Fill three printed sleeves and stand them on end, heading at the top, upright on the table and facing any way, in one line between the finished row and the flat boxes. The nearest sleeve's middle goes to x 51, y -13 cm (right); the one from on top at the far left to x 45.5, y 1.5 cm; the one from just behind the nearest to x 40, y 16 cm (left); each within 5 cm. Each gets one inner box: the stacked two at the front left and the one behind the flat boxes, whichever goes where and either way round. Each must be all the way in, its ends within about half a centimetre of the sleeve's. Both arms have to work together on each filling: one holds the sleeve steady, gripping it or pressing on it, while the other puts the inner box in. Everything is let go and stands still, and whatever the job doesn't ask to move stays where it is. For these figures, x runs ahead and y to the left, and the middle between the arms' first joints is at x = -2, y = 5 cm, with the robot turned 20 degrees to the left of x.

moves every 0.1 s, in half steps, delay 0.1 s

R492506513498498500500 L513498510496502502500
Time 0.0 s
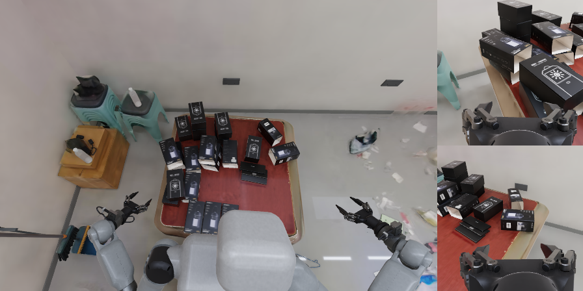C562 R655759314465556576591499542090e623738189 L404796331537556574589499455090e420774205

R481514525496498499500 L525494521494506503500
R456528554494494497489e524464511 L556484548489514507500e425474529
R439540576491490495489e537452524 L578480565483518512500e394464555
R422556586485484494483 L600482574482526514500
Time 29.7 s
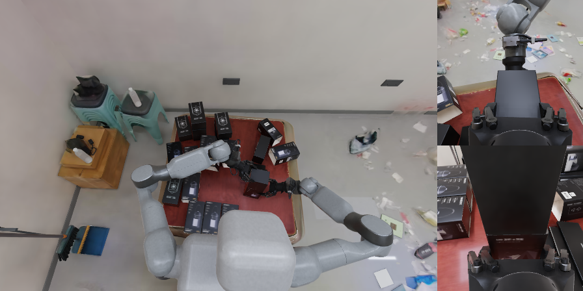C562 R564817347428567517524500597074e646708265 L557772348573566481474502404067e422730329

L505580505497500504490
L502578502
L502580500
L504566500
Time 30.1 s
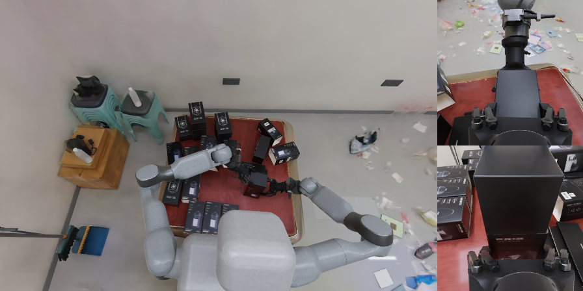C562 R564817347428567518524500597074e646708265 L558788348571567480473499404067e425732329

L504552500
L504526500500500500519
L504512501500500500519e505490505
L504502501500500500516e503486506
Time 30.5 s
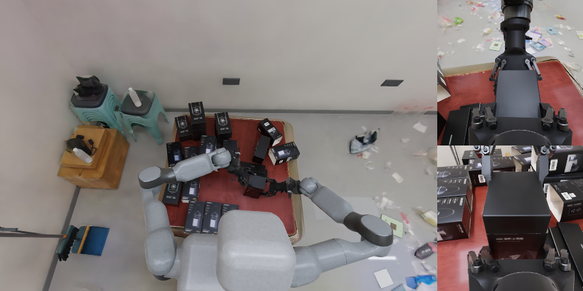C562 R564817347428567517524500597074e646708265 L558797348571567479474498404074e426735328

L503498506502500500505
L504496503
L504498503
R502500498500500500516 L495472505
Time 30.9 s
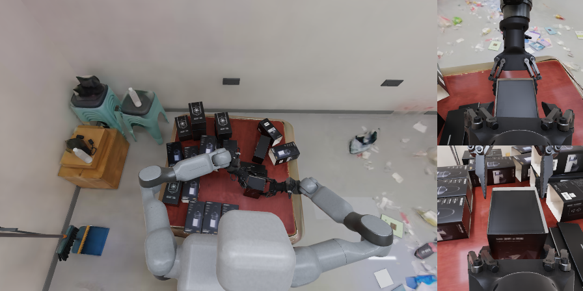C562 R564817347428567517524500597074e646708265 L558797348571567479473498404084e425733329

R502500498500500500516 L487448508
R502500500500500500513 L464440517502496500496
R500498500 L442450519502492502500
R516482500 L410472525503488506486
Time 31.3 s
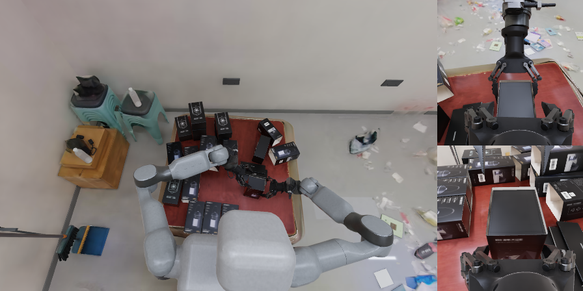C562 R565817347428567518524500597088e646708264 L552789350571568480475498403083e420730327

R532468498 L390486526505486507488
R542454501 L379496529505484509481
R544446499 L378500527503484510486
R536416500 L380504525503484510481
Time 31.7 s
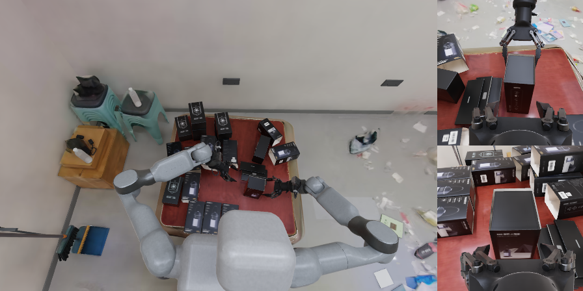C562 R571811345428568516523501597088e648708258 L528787355568573489486498401064e404725319

R528390501 L380508527503484510487
R511380511501506512500 L384516526501484510482
R502388514499510522500 L385524528501484510487
R488414518492514535500 L387536528501484510483
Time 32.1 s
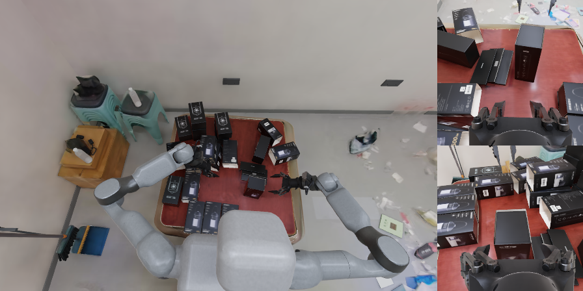C562 R575791345425564517526504597088e649709248 L503791361563578498498499400042e390721307

R479432527489520546500 L389542528501484510489
R474450521484518550500 L391554528501482512485
R470454518480514553500 L393562527499482512489
R472462518480510547500 L395570527499482510485
